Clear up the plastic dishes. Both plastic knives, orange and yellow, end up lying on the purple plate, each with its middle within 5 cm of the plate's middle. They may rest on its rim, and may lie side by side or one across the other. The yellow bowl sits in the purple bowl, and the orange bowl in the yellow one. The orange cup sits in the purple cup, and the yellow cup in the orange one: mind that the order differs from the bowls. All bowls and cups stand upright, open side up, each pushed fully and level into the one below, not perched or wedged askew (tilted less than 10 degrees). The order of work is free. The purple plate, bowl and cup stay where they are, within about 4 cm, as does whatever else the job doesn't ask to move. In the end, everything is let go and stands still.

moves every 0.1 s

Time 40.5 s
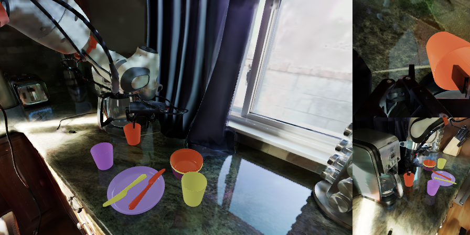C528 R461604419481597516405486473052e420491313

R500504498500500499460
R500500499501500499460
R500499499501500499462
R500499499501500499471
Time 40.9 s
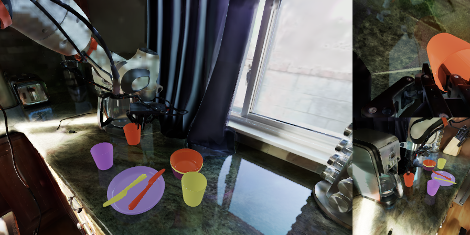C528 R461605419481597516405486473015e421491313

R500498499501500499480
R499489497501500499490
R499481496
R493462484
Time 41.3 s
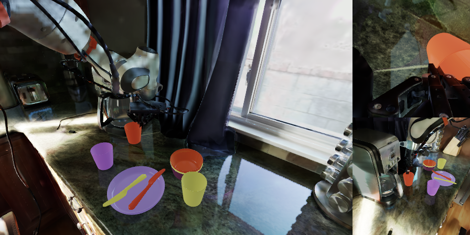C528 R461602420482597517405488473003e419490312

R487446473
R477434455
R470428440
R462438425
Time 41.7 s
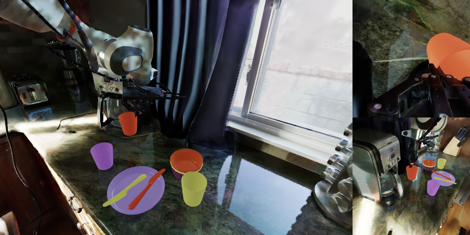C528 R458585412484597517405489472003e411483303

R457450415
R455472411
R455488411
R464504428
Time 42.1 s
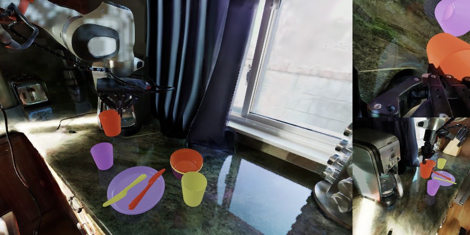C528 R447575391483597517405489472003e395475286

R472513445
R482512466
R490509482
R495504492
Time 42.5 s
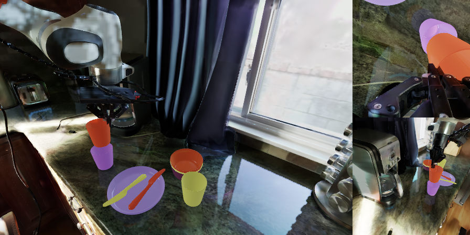C528 R442578381483597515405488472003e387474279

R497502496
R497500498
R497500498
R498500497
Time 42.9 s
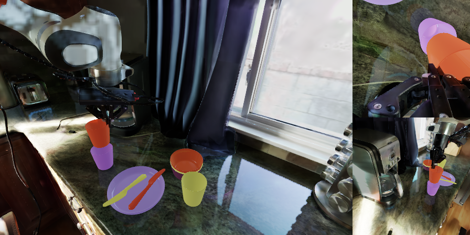C528 R442578381482597517405487472003e387474278

R499499497
R500499498
hold
hold
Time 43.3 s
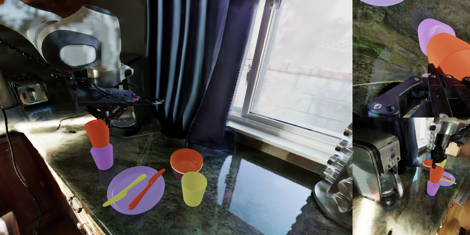C528 R442578380482597518405488473003e386474278

hold
hold
hold
hold
